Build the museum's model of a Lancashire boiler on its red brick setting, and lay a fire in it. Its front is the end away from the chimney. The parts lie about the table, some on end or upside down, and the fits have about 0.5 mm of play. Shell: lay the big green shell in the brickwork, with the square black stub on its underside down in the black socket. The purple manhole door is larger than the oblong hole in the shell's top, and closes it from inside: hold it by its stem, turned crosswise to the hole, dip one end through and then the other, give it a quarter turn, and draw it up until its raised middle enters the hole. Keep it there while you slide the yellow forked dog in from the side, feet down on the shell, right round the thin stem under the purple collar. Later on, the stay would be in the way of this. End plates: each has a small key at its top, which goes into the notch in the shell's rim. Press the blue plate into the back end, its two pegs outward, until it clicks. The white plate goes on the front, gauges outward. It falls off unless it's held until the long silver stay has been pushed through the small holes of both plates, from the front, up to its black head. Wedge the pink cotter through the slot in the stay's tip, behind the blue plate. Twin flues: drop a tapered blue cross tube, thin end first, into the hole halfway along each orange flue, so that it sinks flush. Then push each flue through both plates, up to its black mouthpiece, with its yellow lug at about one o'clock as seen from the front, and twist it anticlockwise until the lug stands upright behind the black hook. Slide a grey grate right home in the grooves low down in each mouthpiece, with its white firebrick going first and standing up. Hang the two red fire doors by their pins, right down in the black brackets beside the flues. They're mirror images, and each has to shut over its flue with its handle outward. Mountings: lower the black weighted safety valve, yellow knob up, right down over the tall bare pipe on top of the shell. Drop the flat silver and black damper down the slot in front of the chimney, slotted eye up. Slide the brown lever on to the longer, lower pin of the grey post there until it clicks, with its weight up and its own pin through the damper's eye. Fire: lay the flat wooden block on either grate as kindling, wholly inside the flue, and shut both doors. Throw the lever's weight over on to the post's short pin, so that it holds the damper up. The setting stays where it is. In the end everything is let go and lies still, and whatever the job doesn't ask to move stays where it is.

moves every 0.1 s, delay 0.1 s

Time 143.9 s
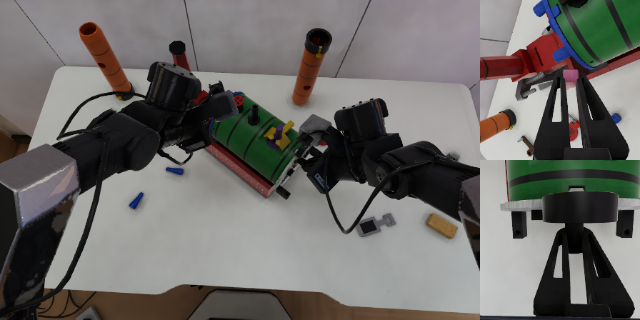C567 R537649313459585534567502574015 L486637337532574559539547420012

L505489517497490484490
L507490517497490483490
L507490516496490483490
L507490517496491484490
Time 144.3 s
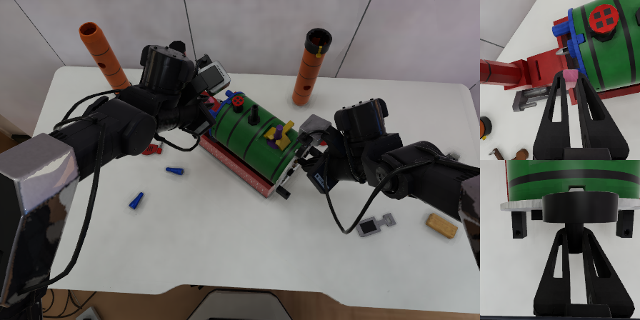C567 R537649313459585534567502574015 L488633343541569560560529425012

L507490517496492484490
L504494510498495490490
L503497509498496492490
L505496510497495489490
